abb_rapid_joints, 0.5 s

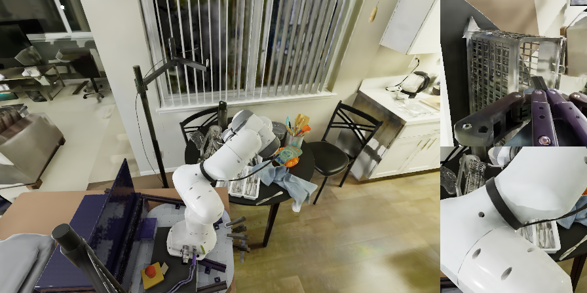R joints 31 59 38 -112 25 145 -40, 556 -54 163, 18 73 -66, 16 64 75, 0. Camera -489 -61 1211, 76 -4 -65, -5 -100 0
MoveAbsJ [30.7,58.6,38.0,-112.0,25.0,144.5,-40.4], vmax, fine, tool0;
g_MoveTo 0.0;

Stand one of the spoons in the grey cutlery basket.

MoveAbsJ [32.5,56.0,44.4,-117.7,29.7,151.2,-37.2], vmax, fine, tool0;
